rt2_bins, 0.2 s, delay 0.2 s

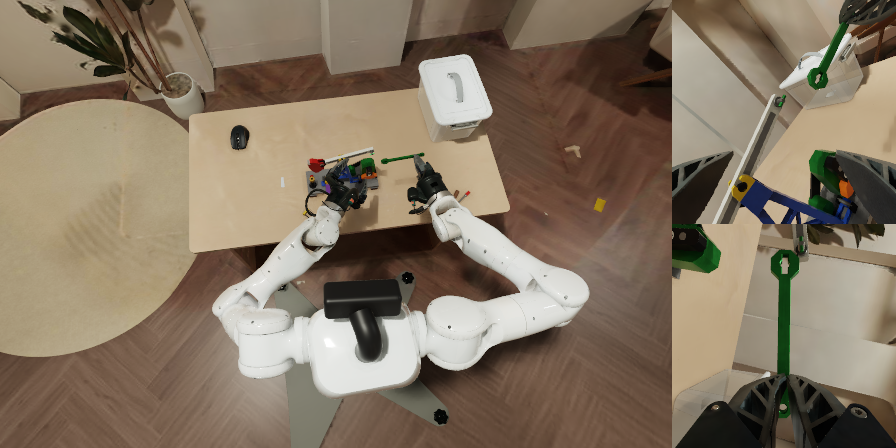R 537 -228 249, 95 27 -17, 11 21 97, 10. L 519 -34 213, 85 -49 -19, -49 -61 -62, 85. Camera -32 48 1280, 33 -1 -94, -5 -100 0

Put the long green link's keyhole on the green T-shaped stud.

0 133 131 131 126 124 131 255 128 128 128 128 128 128 0
